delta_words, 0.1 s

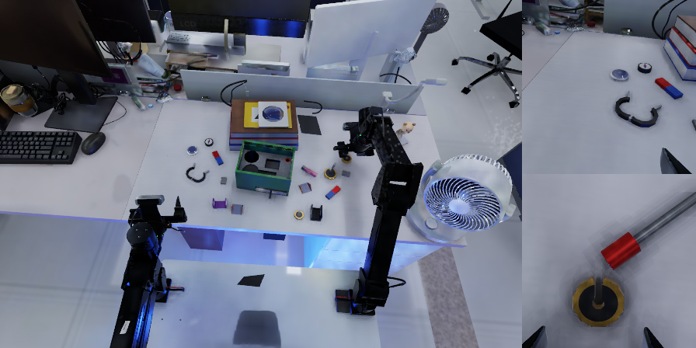R 361 886 631, -2 97 25, 100 0 8, 57. L -286 814 395, -1 23 97, 100 -4 2, 88. Camera 932, 2 85 52, 100 -2 0

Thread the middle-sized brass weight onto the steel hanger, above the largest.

R right 1 down 4 away 3 tipaway 0 open 1 L right 0
